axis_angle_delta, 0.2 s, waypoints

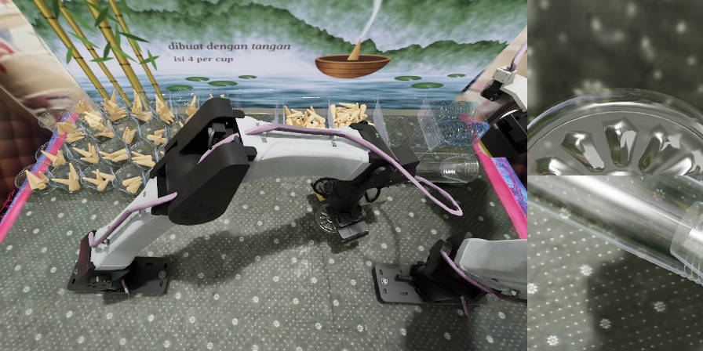R 211 -395 193, 23 11 -97, 44 -90 0, 19. L 142 -141 15, 0 -1 -100, -93 -38 0, 93. Camera -81 4 552, 52 3 -85, 3 -100 -2

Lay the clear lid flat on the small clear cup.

right position: 0.0 0.0 0.0; rotation: 0.15 0.19 0.97 0.1; gripper: 2.0
left position: -0.1 0.2 -0.2; rotation: 0.73 0.68 -0.01 0.7; gripper: 9.3
